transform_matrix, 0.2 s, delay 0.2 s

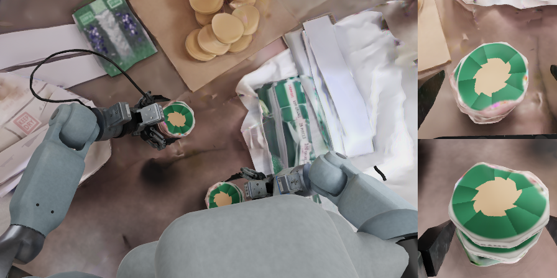R 154 -41 49, 0 77 -64, 100 0 0, 88. L 374 56 111, 6 -71 -70, -100 -8 0, 101. Camera 94 25 1429, 16 -3 -99, -20 -98 0
right matrix: 0.001 1.000 0.002 0.154 0.643 -0.002 0.765 -0.041 0.765 0.000 -0.643 0.049; gripper: 0.088
left matrix: 0.054 -0.997 0.057 0.374 -0.702 -0.078 -0.708 0.056 0.710 -0.001 -0.704 0.111; gripper: 0.101

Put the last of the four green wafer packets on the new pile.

right matrix: 0.000 1.000 0.002 0.154 0.643 -0.001 0.766 -0.041 0.766 0.001 -0.643 0.049; gripper: 0.081
left matrix: 0.057 -0.997 0.059 0.386 -0.702 -0.082 -0.707 0.060 0.710 -0.001 -0.704 0.111
